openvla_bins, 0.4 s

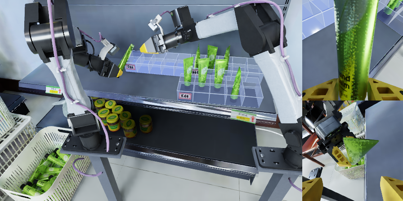R -26 -203 849, -94 28 21, 17 -17 97, 60. L -136 -123 884, 78 21 59, 48 40 -78, 27. Camera 1016, -8 -77 -64

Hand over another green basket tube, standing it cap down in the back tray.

128 128 128 129 127 128 166 128 128 128 128 128 129 0
